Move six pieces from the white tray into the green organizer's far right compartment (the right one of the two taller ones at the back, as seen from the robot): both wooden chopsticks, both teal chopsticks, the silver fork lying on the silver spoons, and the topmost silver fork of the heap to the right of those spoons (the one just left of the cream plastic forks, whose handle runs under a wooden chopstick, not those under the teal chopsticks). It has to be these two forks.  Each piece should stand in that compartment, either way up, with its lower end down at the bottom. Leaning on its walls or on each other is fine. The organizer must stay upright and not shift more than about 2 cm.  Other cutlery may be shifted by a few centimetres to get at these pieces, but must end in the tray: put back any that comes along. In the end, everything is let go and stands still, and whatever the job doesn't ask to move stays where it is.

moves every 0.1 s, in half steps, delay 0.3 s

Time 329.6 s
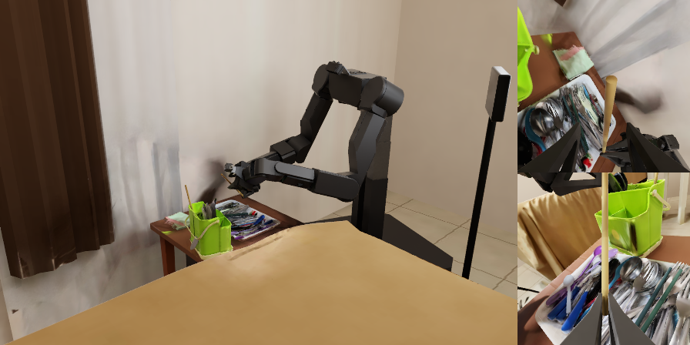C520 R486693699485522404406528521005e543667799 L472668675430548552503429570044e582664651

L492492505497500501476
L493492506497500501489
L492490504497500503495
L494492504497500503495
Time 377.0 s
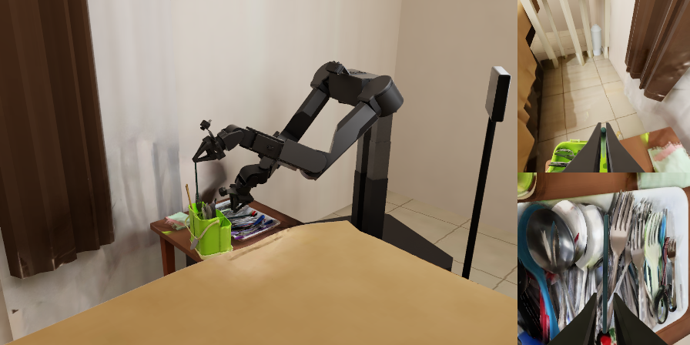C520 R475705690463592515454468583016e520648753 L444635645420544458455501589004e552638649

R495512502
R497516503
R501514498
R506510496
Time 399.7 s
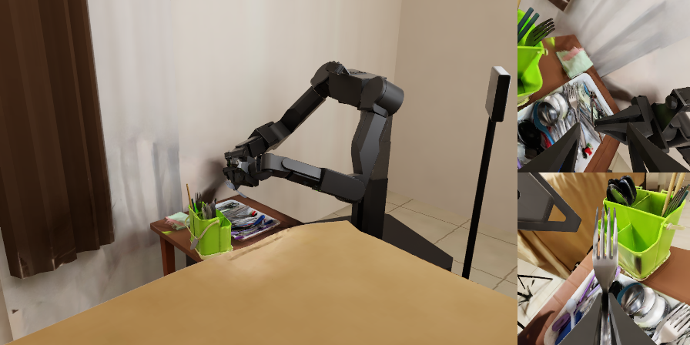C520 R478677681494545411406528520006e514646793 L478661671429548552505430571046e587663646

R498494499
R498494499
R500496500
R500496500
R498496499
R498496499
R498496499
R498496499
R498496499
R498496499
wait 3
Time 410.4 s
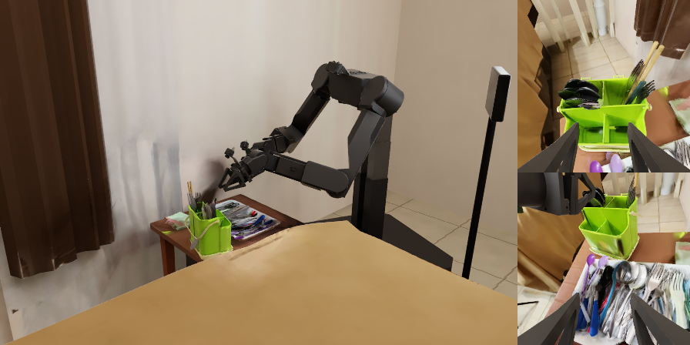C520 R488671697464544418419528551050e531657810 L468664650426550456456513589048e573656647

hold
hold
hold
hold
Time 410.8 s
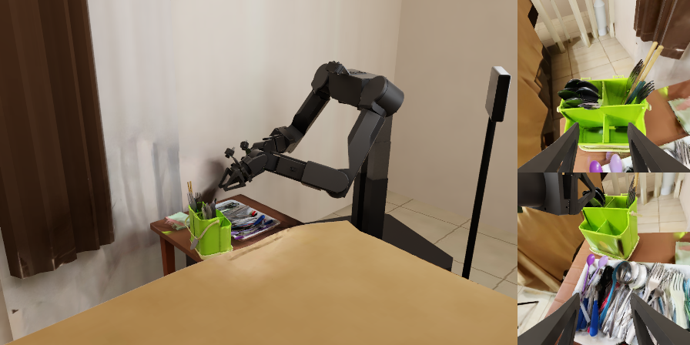C520 R488671697464544418419528551050e531657810 L468663650425550456456513589048e573656647

hold
hold
hold
hold
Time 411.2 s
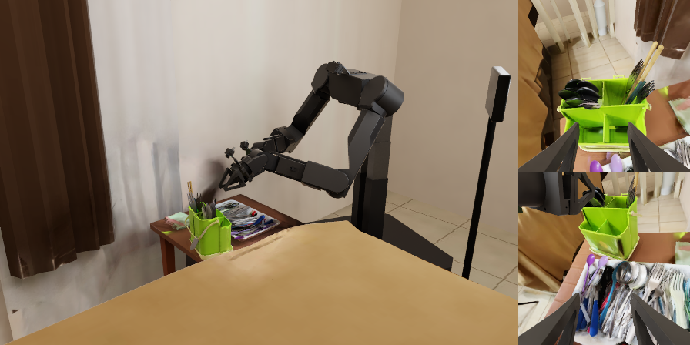C520 R488671697464544418419528551050e531657810 L468663650425550456456513589048e573656647

hold
hold
hold
hold
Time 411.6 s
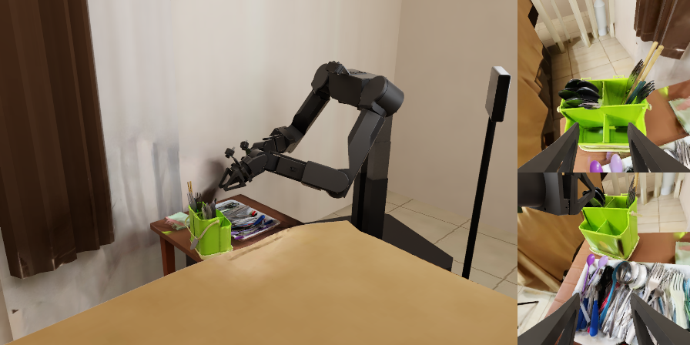C520 R488671697464544418419528551050e531657810 L468663650425550456456513589048e573656647

done
